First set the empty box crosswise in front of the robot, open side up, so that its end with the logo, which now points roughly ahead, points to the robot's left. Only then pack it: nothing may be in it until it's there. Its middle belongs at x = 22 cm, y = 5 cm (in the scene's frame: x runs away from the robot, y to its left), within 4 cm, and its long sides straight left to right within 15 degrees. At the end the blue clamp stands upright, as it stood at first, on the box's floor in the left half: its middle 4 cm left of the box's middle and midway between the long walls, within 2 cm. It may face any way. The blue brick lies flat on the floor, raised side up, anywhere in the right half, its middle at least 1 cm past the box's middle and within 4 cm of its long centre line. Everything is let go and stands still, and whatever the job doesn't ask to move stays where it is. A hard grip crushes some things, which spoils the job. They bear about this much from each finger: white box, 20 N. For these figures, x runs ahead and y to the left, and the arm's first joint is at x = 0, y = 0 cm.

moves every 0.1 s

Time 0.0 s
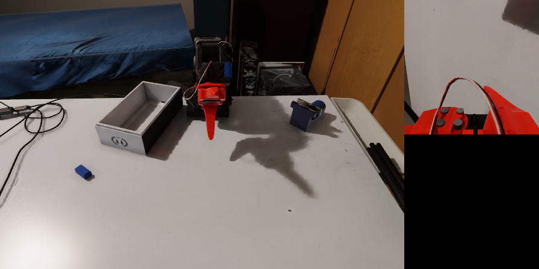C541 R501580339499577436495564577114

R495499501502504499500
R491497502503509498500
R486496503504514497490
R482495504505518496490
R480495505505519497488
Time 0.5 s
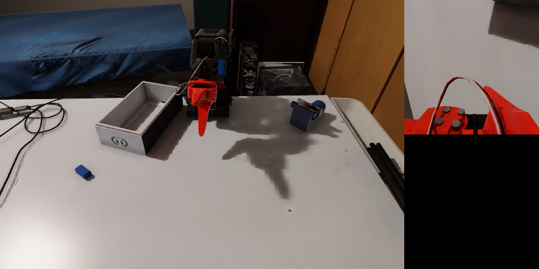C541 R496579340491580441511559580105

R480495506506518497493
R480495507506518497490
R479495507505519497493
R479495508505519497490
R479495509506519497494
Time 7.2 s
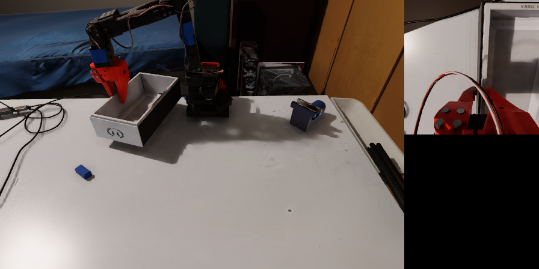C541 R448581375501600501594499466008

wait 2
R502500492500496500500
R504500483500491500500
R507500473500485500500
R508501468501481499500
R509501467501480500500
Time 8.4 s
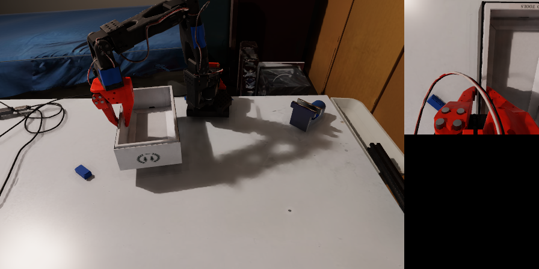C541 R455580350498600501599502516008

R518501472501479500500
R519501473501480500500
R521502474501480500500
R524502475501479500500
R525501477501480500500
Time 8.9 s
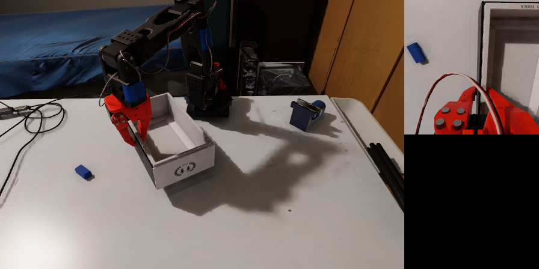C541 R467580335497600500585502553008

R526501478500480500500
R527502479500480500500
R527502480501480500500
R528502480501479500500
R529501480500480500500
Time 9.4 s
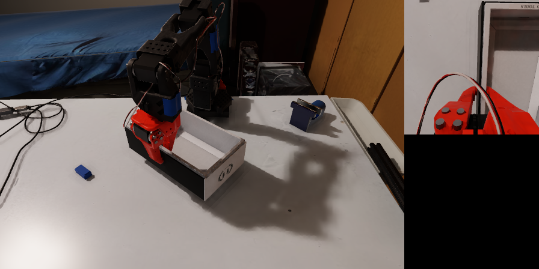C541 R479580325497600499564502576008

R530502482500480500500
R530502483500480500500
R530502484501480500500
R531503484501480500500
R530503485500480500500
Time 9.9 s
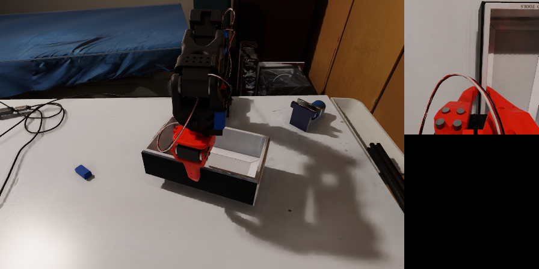C541 R496581315498600499531502595008

R526502487500482500500
R519501490500488500500
R515505493500491500500
R512509495500493500500
R511509496500494500500
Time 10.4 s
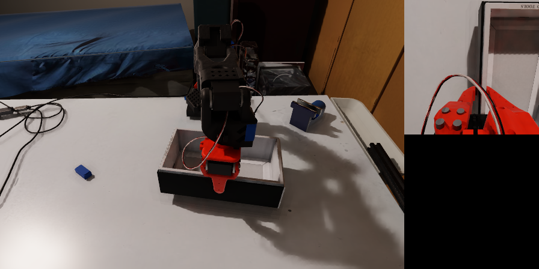C541 R503583311498600500515501599008

R509508496500495500500
R508507496500495500500
R507506496500496500500
R508506497500496500500
R508505498500495500500
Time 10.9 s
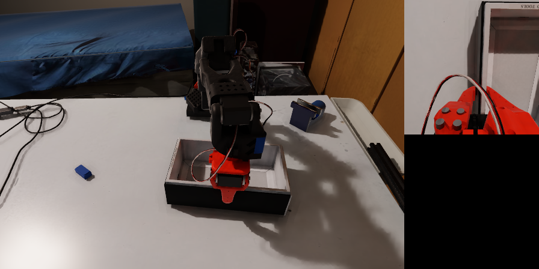C541 R506587309498600499511501599008

R507505498500495500500
R505504499501497500500
R503503500
R503502501
R503502501
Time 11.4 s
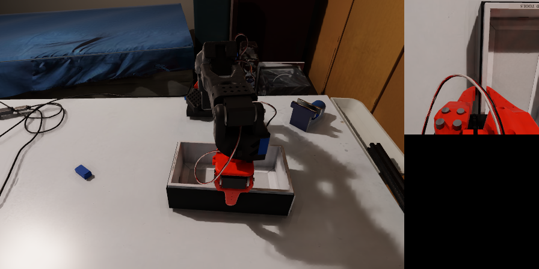C541 R507586308498600498508502600008

R503503501
R503503501
R503502501
hold
hold
hold
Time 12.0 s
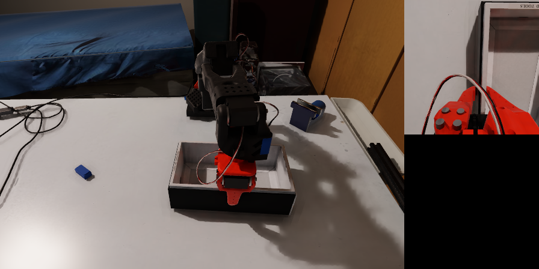C541 R508587308498600498507502600008

R500501502500500500515
R500501503500500500515
R500499502500500500511
hold
hold
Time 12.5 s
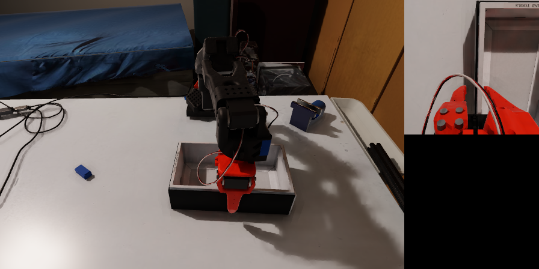C541 R508588309498600500507500600022

hold
R501486500498499500500
R502473502497499500500
R508463509495495499500
R513458515492491499500
R517470523496490499506
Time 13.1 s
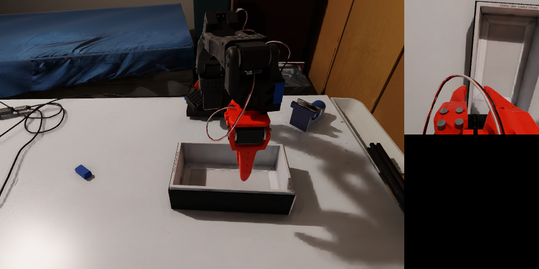C541 R511573312499599490499510599022

R518483526500490500506
R518487524500491500500
R518492525501492500500
R520498528504492501500
R519500526505493501500
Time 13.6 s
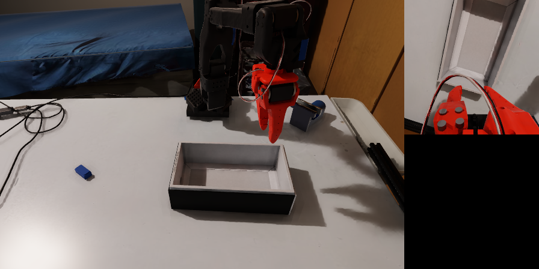C541 R523566327502600491478509597027

R518500526504493501505
R520501528503493501505
R520501527503493501500
R519503526503493501500
R519505528503493502500
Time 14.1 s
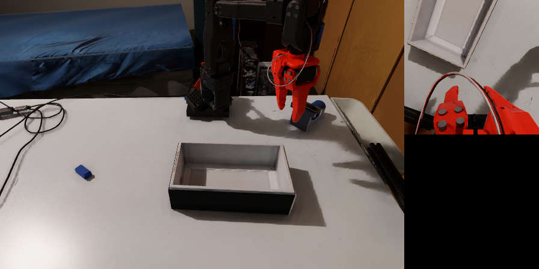C541 R533567340501600497465503594032

R520506527503493502500
R520506526502493501506
R520508526501493500506
R519509526501493500500
R520509526501493500500
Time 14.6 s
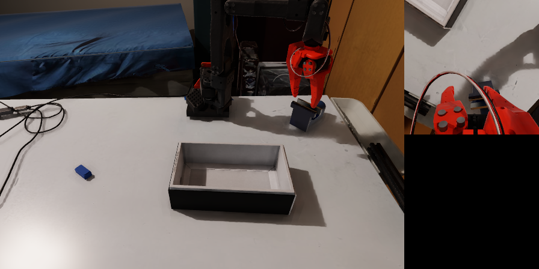C541 R545570356501600499449501586037

R520509526501492500500
R519508523500493500500
R512505513500497499500
R510503510500498499506
R511504512500498500506
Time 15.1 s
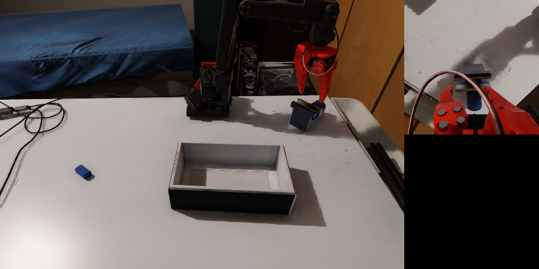C541 R553574365499600500440499580041

R511504512500497500500
R509503509
R507502507500499499500
R506502505
R506501505500500499500
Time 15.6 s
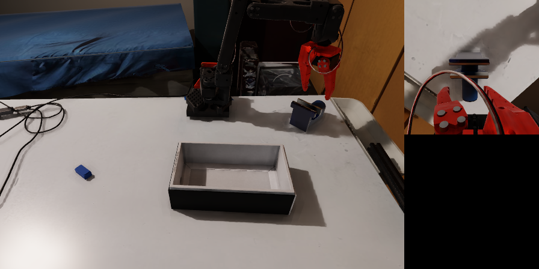C541 R556576370499600500436499577043

R506501505500499500500
R506502505
R505502504
R502500502
hold
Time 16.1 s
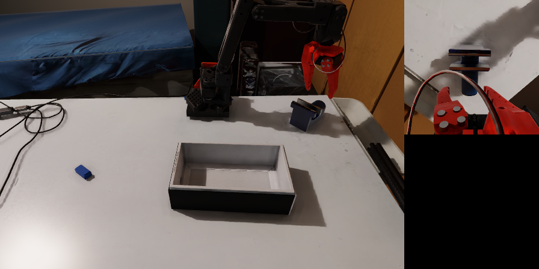C541 R559576372500600500435500576043

hold
hold
R500510500
R500520500
R499523501
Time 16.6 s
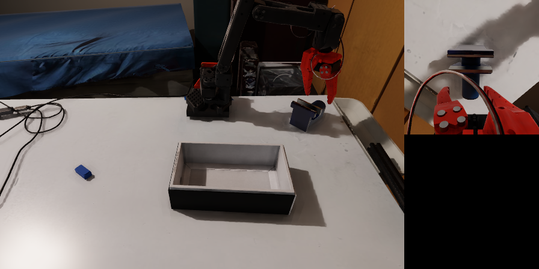C541 R559580371501600500435501576043

R498520501
R499516500
R499509500
R499508500
R499509500
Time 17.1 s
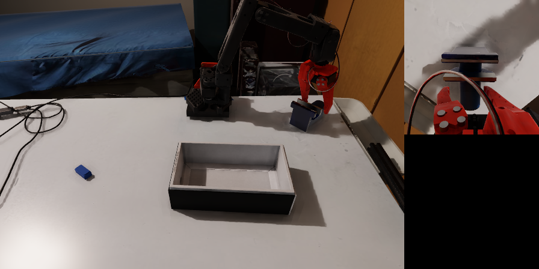C541 R559587372501600500435501576043

R498509500
R499508500
R499509500
R499509500
R499507500
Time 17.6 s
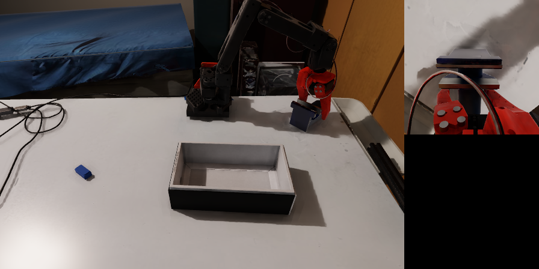C541 R559590372501600500435500576043

R499504500500500500460
R499502500500500500460
R499501500500500501469
R498501500500500501472
R498501500500500501472
R499501500500500501472
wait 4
R497488498500501500490
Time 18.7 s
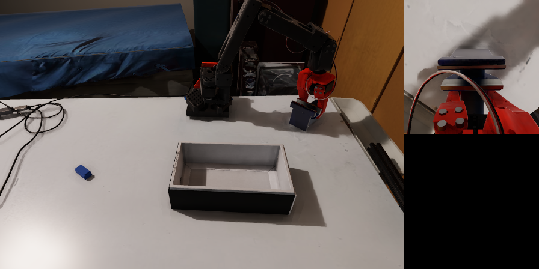C541 R559591372501600500435501576028

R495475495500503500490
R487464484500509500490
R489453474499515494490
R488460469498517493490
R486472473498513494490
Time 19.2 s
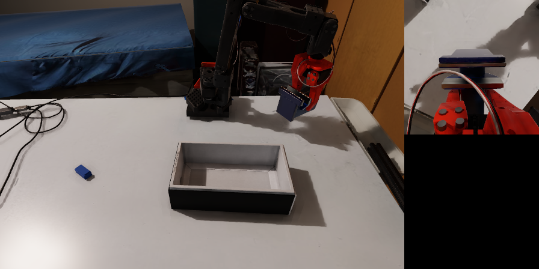C541 R550579364492600502449494586028

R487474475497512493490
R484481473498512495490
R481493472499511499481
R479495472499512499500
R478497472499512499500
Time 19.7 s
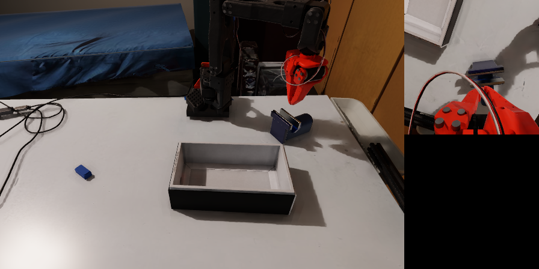C541 R541572350499600500469500595000

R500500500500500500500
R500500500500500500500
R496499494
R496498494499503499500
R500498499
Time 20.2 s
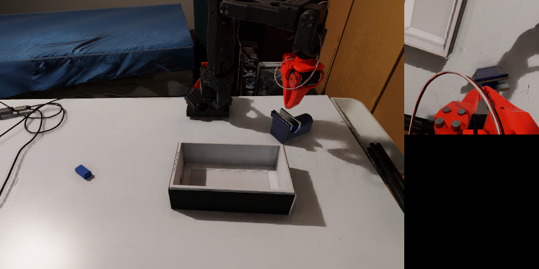C541 R538572347498600500475500597000

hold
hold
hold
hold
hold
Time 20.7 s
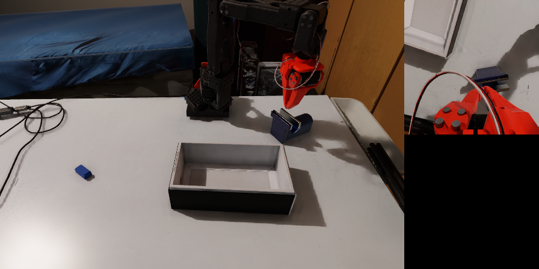C541 R538572347498600500474499597000

R507503510500496499517
R512506519500493499517
R509505514500495500513
R507504511500497500530
R509505513500496499528
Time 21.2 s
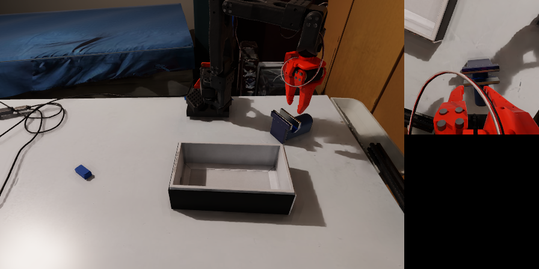C541 R542574353498600500465499594025

R508505512500496499518
R506504510500498500500
R505503508500498500500
R504503507
R504503506500499500500
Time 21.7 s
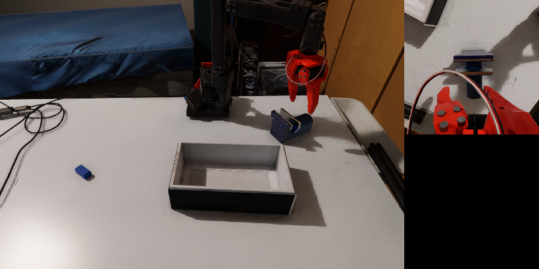C541 R545575358500600499459501591043

R504502506500498500500
R504503507
R504503505500499499500
R502502503
hold
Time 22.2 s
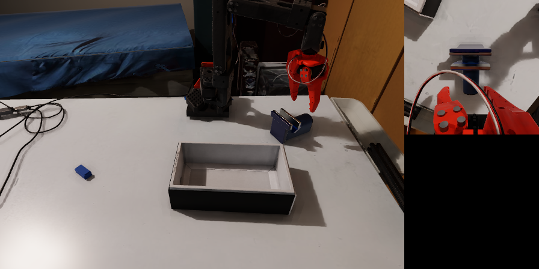C541 R547576360501600499457501590043

hold
hold
R500511501
R500521501
R499523501
R499519501
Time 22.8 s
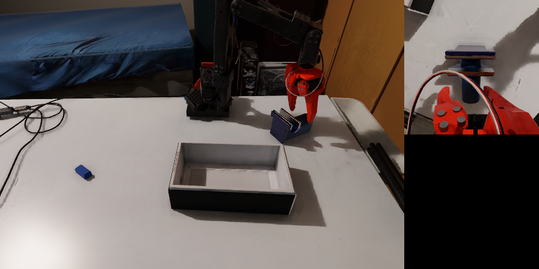C541 R547582360501600499456501590043

R499515501
R499508500
R499507500
R500508500
R499508501
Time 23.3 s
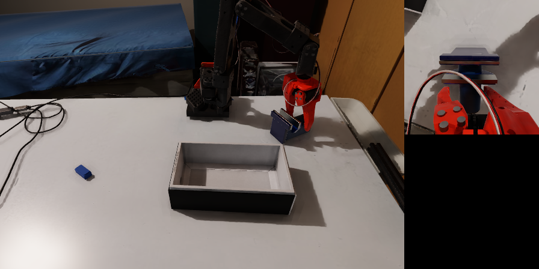C541 R547588360501600499456501590043

R499508500
R499508501
R499507501
R500506500
R500503500500501501460
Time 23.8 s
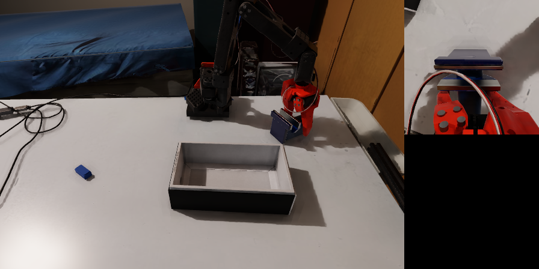C541 R547591360501600499457501590037

R500501500500501501460
R499500501500501501469
R499500501500501501472
R500500500500501500472
R500501500500500500472
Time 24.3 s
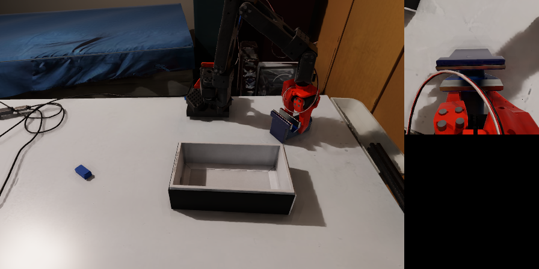C541 R547591360502600499457502590029

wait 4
R499486499500501500490
R498472497500503500490
R494457490500508499490
R500443481497512493490
R495456474496514492490
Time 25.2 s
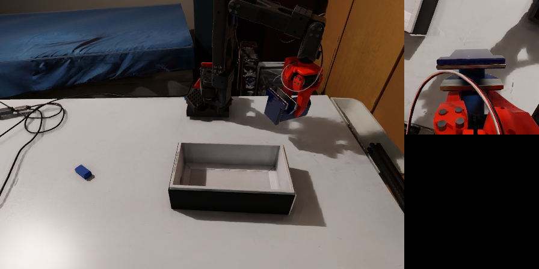C541 R542577358493600502467496594029

R488474472497512494490
R488482477497509496490
R489487475496507495490
R485491470496507496490
R488492476496507496490
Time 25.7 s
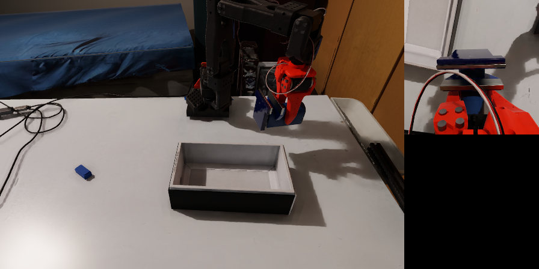C541 R534573345495600503486496599029

R489494478496506497490
R485495472496506497490
R487494475496507497490
R489493478496505497490
R489494476496505497490
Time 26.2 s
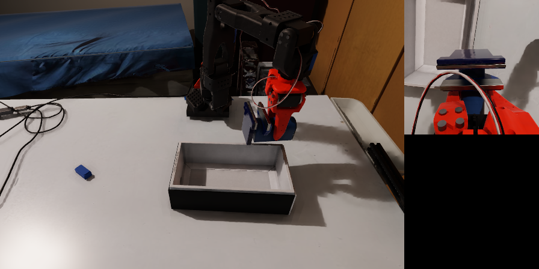C541 R527574336495600505495495600029

R486494475495507497490
R493493485495503498490
R495492487496502498490
R494493485496502498490
R493493485495503498490
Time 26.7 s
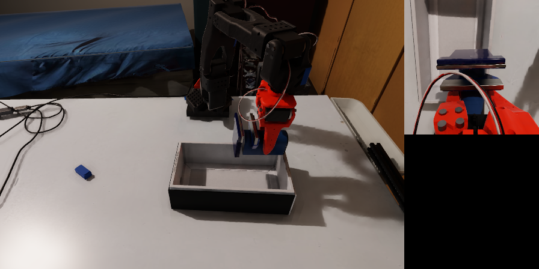C541 R523575330495600506502494600029

R495492488495502498490
R496492488495501498490
R495492488495502498490
R495492489495502498490
R495492490495501498490
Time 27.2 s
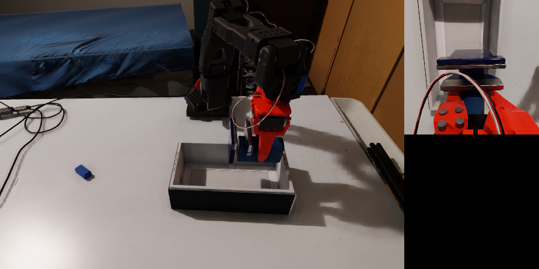C541 R520576326496600506507494600029

R496491490495501498490
R498491492495500498490
R500491494494500498490
R500491495495500498490
R500491495495500498490
R500491495495500498490
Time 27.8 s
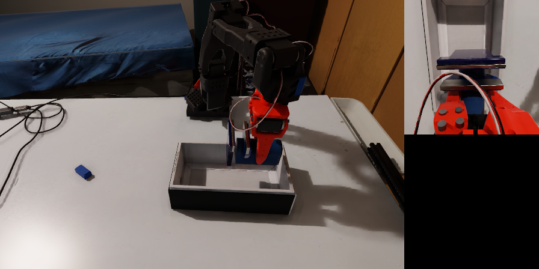C541 R519576325496600506508495600029

R500491495495500498490
R499493496496500499490
R499494498497500499490
R500496498
R500498499
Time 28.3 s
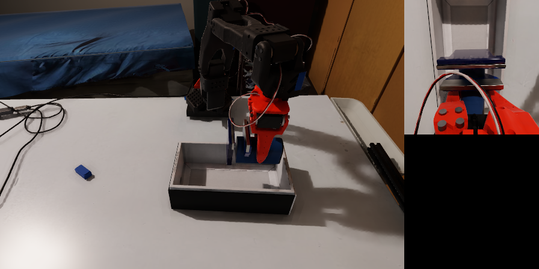C541 R519574324497600503508498600029

hold
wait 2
R500514500
R500525499
R499528501
R499518502
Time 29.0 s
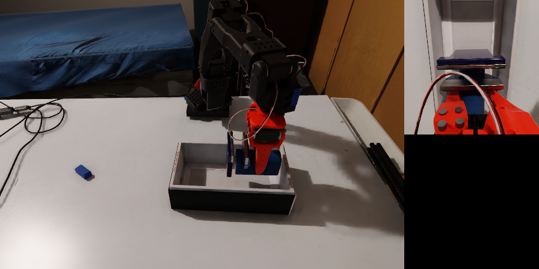C541 R519581323498600501508500600029

R499516503
R500517501
R499517502
R499514503
R499513503
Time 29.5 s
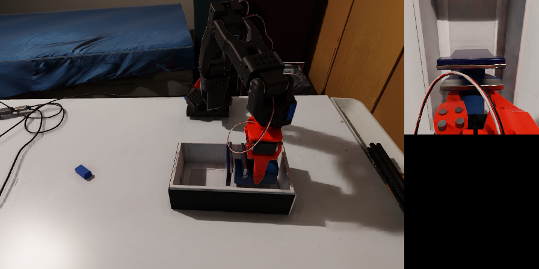C541 R519586323498600500508500600029

R499512503
R500512502
R500512502
R499511503
R499508503
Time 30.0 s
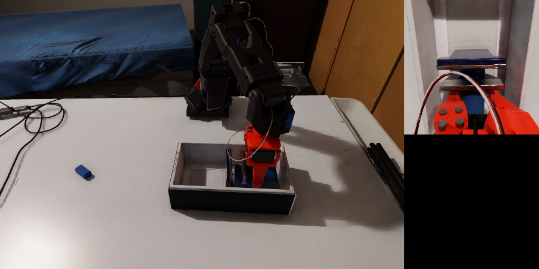C541 R519590323498600500508500600029

R499506503
R499505503
R499505503
R500504503
R499504503
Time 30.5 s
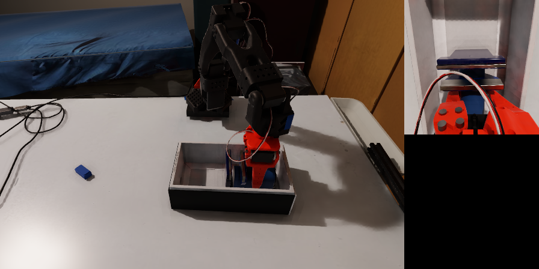C541 R519590323497600501508499600029

R500503502
R500503502
R500502501
R500502501
R500502502
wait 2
R500501502501500500514
R500501504501500500512
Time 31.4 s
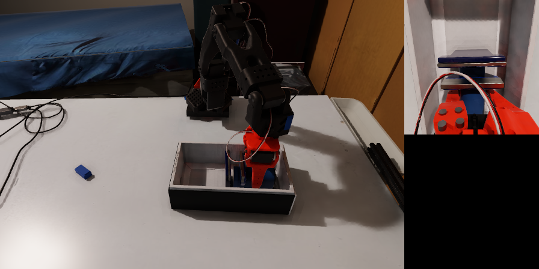C541 R519590324497600501508499600029

R500500503500500500510
hold
R499502502
R499502501
R500501502
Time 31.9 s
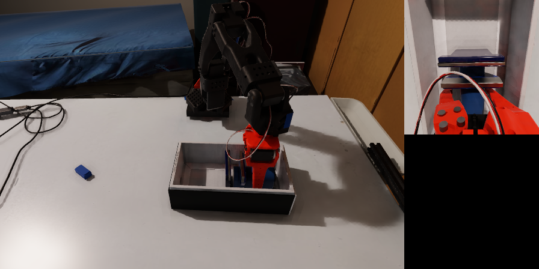C541 R519590324498600500508501600039

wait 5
R500486500
R500472500
R497456498
R494448499499501500500
R481466499499504500500
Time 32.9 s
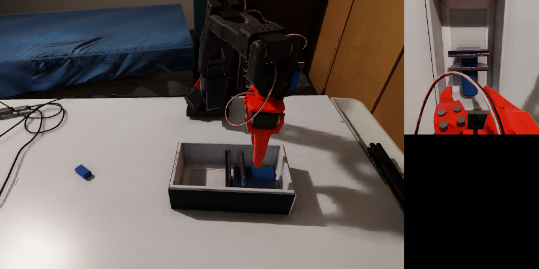C541 R517573324498600500509500600039

R469487501499507500500
R465495505501508500500
R467500505501507500500
R466506504501507500500
R466508504501507500500
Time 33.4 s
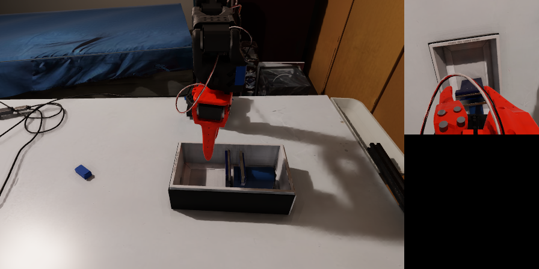C541 R499572326498600502523499597039

R478505503500505500500
R478505503500505500496
R470507503500506500500
R466509504500508500500
R478506503500504500500
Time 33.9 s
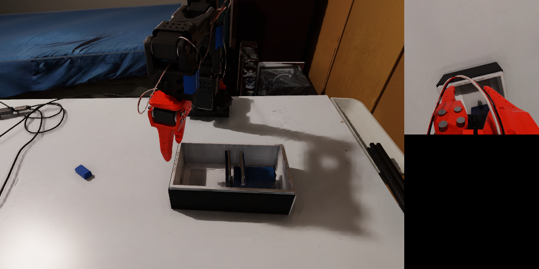C541 R485574327497600500533501594036

R478506503501504500500
R470508503501506500500
R465508503500508500500
R477504501499505500500
R477504501499505500500
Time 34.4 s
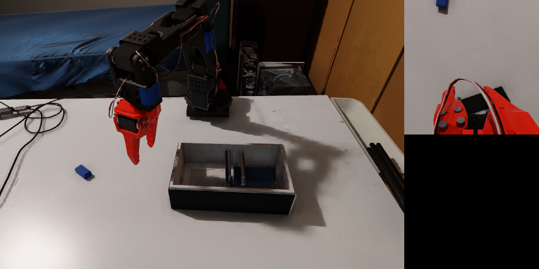C541 R473578329499600502542499591036

R470507502499506500500
R465508504500507500500
R478504502500504500500
R477504502499505501495
R471506502498505502495
